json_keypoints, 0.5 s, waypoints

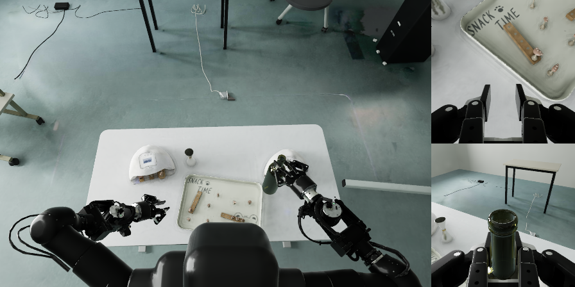R 430 -234 308, 83 47 -30, 50 -87 1, 28. L 310 228 92, 37 -53 -77, -82 -57 0, 32. Camera 13 0 1235, 47 1 -88, 2 -100 0
{"right": {"points": [330.1, -290.9, 344.7, 417.7, -213.5, 308.2, 441.4, -255.1, 308.6]}, "left": {"points": [265.7, 291.2, 184.4, 288.6, 213.2, 92.5, 331.0, 242.8, 92.5]}}

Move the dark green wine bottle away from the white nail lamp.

{"right": {"points": [429.0, -217.9, 350.2, 521.2, -146.1, 319.0, 536.9, -173.0, 319.0]}, "left": {"points": [265.8, 291.1, 184.4, 288.8, 213.1, 92.5, 331.0, 242.6, 92.5]}}
